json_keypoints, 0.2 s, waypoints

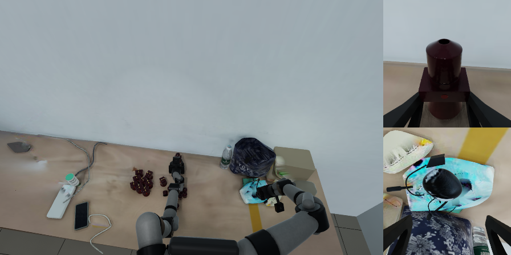R 398 -379 132, 31 10 -95, -32 95 0, 82. L 643 145 38, 97 0 -26, 0 -100 0, 47. Camera -123 33 1240, 67 2 -74, 4 -100 1
{"right": {"points": [361.7, -391.3, 245.3, 414.8, -427.5, 131.7, 382.0, -330.5, 131.7]}, "left": {"points": [527.3, 145.1, 68.4, 643.2, 111.4, 37.8, 643.4, 178.1, 37.6]}}

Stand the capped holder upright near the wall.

{"right": {"points": [361.8, -402.5, 243.2, 415.9, -438.2, 130.0, 382.5, -340.9, 130.0]}, "left": {"points": [528.4, 145.3, 68.1, 644.2, 132.9, 37.3, 644.5, 155.2, 37.3]}}
